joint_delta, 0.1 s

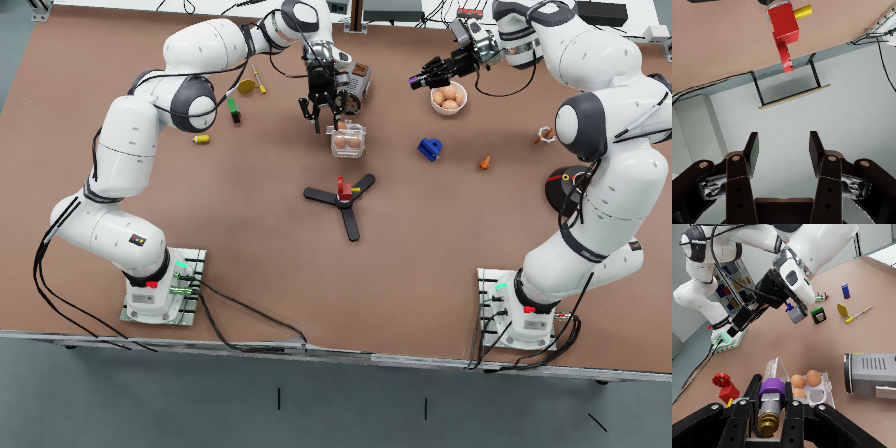R joints 17 22 -6 -108 70 100 -102, 528 -174 268, -25 89 -39, 90 7 -42, 27. L joints -17 57 -24 -58 -32 63 -34, 374 65 248, -92 -17 -35, 6 -95 32, 50. Camera -302 10 1276, 36 1 -93, 6 -100 1

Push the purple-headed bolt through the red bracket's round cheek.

R492546519539553479490473 L532534494521420469390499
